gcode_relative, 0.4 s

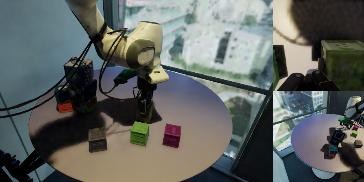R 643 -135 33, 1 0 -100, 96 27 1, 55. Camera 162 -406 439, 73 48 -49, 56 -83 3

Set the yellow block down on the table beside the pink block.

G91 G1 X11.1 Y-4.2 Z11.4 A-0.3 B0.2 C2.3 S14.7
